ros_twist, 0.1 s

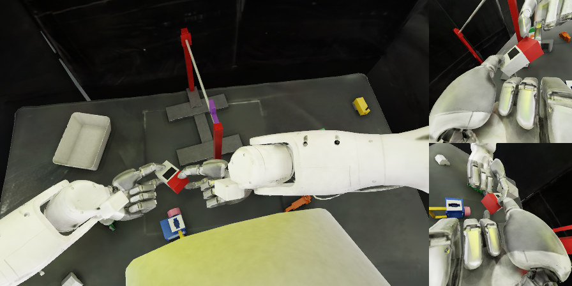R 374 67 158, 9 97 -21, 28 17 94, 35, tips -51 -74 199, -47 -116 199, -27 -77 97, -7 -79 92, 11 -86 81. L 415 116 136, 32 -94 8, -28 -17 -94, 26, tips -47 76 195, -48 112 195, -27 78 98, -5 80 94, 13 86 84. Camera 171 32 800, 41 -7 -91, -17 -99 0

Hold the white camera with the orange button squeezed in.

right_twist: {linear: {x: -0.045, y: -0.039, z: 0.013}, angular: {x: -0.07, y: -0.09, z: 0.00}}
right_gripper: {position: 0.037}
right_thumb: {thumb_x: 0.000, thumb_y: 0.000, thumb_z: 0.000}
right_index: {index_x: 0.000, index_y: 0.000, index_z: 0.000}
right_middle: {middle_x: 0.000, middle_y: 0.000, middle_z: 0.000}
right_ring: {ring_x: 0.000, ring_y: 0.000, ring_z: 0.000}
right_little: {little_x: 0.000, little_y: 0.000, little_z: 0.000}
left_twist: {linear: {x: 0.000, y: 0.000, z: 0.000}, angular: {x: 0.00, y: 0.00, z: 0.00}}
left_gripper: {position: 0.000}
left_thumb: {thumb_x: 0.000, thumb_y: 0.000, thumb_z: 0.000}
left_index: {index_x: 0.000, index_y: 0.000, index_z: 0.000}
left_middle: {middle_x: 0.000, middle_y: 0.000, middle_z: 0.000}
left_ring: {ring_x: 0.000, ring_y: 0.000, ring_z: 0.000}
left_little: {little_x: 0.000, little_y: 0.000, little_z: 0.000}
